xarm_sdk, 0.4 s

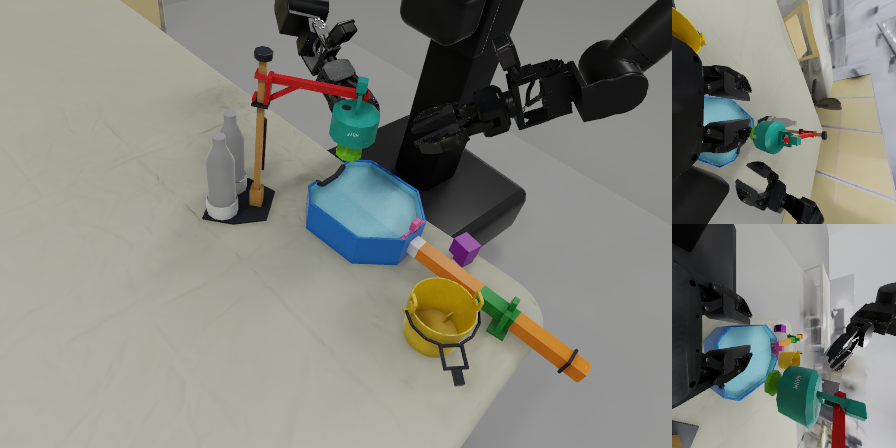R 230 61 198, 0 90 -44, 100 0 0, 41. L 316 266 327, 66 -56 -51, -66 -75 -4, 34. Camera 989 687 865, -52 -46 -72, -75 65 13
right.set_servo_cartesian([230.4, 60.7, 197.7, 179.6, -63.8, 90.3])
right.set_gripper_position(418)
left.set_servo_cartesian([316.3, 265.6, 327.4, -175.9, -59.3, -44.9])
left.set_gripper_position(354)

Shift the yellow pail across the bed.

right.set_servo_cartesian([230.4, 60.8, 197.6, 179.5, -63.8, 90.4])
right.set_gripper_position(415)
left.set_servo_cartesian([323.2, 301.7, 288.2, -174.2, -52.8, -42.9])
left.set_gripper_position(338)
